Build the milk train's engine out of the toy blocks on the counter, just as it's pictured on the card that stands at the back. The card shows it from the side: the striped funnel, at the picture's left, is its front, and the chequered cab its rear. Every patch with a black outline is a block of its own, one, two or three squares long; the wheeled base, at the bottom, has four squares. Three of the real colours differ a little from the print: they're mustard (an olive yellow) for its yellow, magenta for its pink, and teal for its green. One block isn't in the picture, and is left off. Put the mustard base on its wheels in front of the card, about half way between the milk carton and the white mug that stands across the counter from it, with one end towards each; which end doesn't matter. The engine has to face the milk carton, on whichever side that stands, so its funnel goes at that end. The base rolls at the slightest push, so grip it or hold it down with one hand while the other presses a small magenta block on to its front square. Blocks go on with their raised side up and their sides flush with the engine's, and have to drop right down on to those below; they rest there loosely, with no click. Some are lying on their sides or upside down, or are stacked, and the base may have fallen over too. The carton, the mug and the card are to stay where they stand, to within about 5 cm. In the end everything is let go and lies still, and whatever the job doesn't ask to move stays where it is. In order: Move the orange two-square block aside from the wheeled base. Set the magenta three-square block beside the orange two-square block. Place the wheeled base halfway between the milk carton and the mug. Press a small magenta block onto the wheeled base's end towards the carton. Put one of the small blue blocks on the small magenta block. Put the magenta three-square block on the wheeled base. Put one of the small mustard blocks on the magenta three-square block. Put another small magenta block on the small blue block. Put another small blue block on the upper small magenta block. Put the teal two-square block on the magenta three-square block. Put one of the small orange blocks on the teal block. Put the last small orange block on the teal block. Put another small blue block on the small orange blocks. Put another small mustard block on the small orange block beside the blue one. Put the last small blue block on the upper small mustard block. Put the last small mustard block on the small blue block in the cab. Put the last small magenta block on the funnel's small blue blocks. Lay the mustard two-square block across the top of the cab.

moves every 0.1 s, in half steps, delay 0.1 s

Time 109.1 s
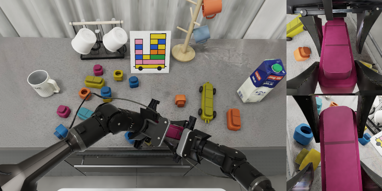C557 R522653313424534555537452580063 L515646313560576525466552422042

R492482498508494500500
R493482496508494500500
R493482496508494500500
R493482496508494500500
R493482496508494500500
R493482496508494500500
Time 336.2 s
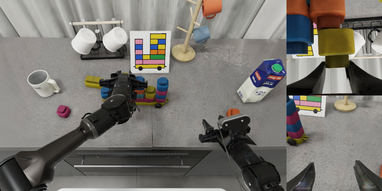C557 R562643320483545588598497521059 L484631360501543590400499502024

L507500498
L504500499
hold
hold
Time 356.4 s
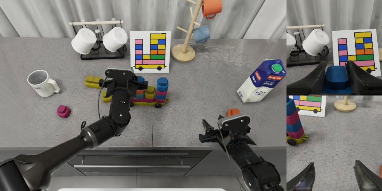C557 R562643320483545588598497521059 L486626360503517598600500497025

L493494494
L493494496
L493492496
L495492497
L495492497
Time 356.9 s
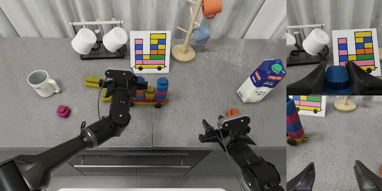C557 R562643320483545588598497521059 L486626360503517598600500497025

L497494497
L496498499
hold
hold
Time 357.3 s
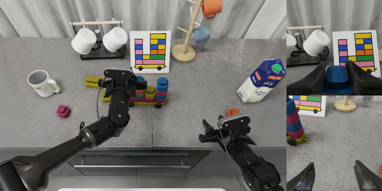C557 R562643320483545588598497521059 L485625359503517599600499497025

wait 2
L501506502
L503512503498498501490
L503518505
L505522505495498503490
L505520505
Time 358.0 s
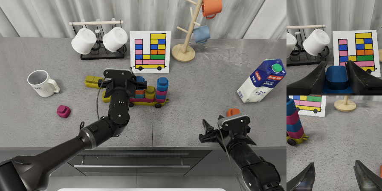C557 R562643320483545588598497521059 L485625359503517598600498498025

L503522503
L501522502501498502490
L501520502
L501514502
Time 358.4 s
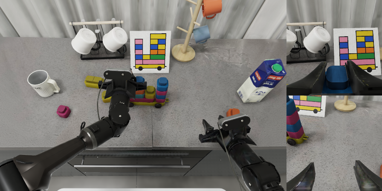C557 R562643320483545588598497521059 L485628359502518598600497499025

L503510503
L503508503
L503508503
L503508505
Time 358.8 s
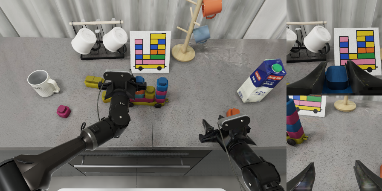C557 R562643320483545588598497521059 L485628360502518598600497499025

L503508503
L501504502
L502504500
L502504500
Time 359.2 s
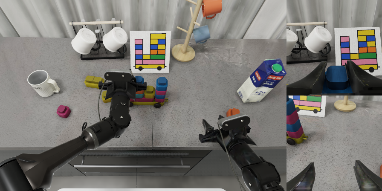C557 R562643320483545588598497521059 L485628360501517598600499499025

hold
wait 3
R490496483494496501487 L502502500498502500521
R478492464489492502487 L502502500498502500521
R458490486478492499494 L502494500498502500517
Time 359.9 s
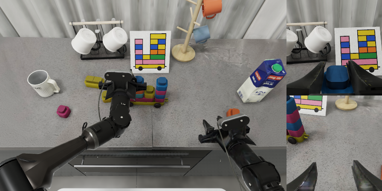C557 R560644318480548586597498523047 L485629360501517598600499499042

R447486516472496495500 L500484498
R456484528479500495500 L500480498
R458494539483506492500 L499468485
R456498547486508488500 L500456473
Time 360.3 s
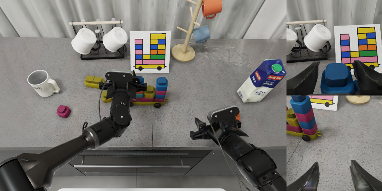C557 R550641321479558578597500526047 L485629360501519598600501499045

R455492551488508489500 L500450465
R453490550495508488500 L475436475513494497500
R449492547497510487500 L449428492521490497500
R454492544501510488500 L438430501523488497500
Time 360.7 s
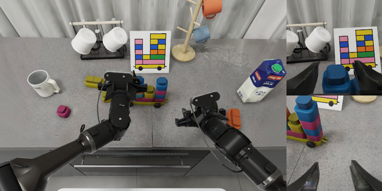C557 R539640330483563576597498524047 L484623356500516599600500500045

R457490541505510489500 L430432510527488498500
R460490536507510489500 L422434516529488499500
R461488534509512490500 L417434521532486497500
R482486524509510490500 L437446513525490498500
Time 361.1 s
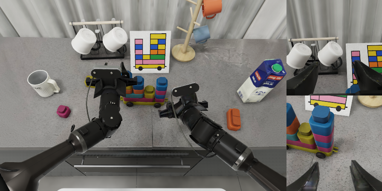C557 R527640337486563576598496521047 L473616359494503600600500506045

R485484521511510490500 L438446510525492500500
R480480522511510490500 L429442505528490503500
R472478524513512491500 L418434507533490502500
R485478519513510491500 L431442504529490501500
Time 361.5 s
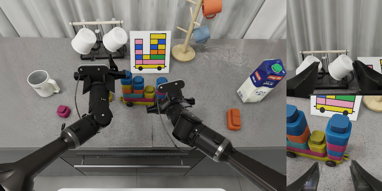C557 R518641340487562578598495520047 L463610362490491599600500510045

R486476517514510491500 L431440498531492501500
R482474516516512492500 L423436494534494504500
R475470519518512492500 L414430489537494507500
R492468515518512494500 L433440490530494503500
